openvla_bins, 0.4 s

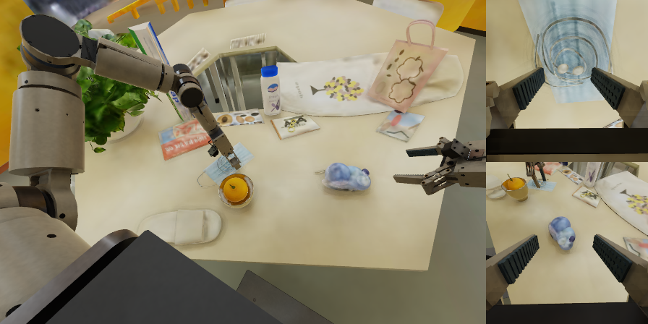R 369 8 488, -46 5 89, 61 -70 36, 74. L -35 -6 757, 28 49 83, -49 -67 56, 64. Base. Head 32 58. Camera 624, -17 -56 -81

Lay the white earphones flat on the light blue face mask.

128 128 128 128 128 128 255 129 130 131 128 128 128 255 128 128 128 128 128
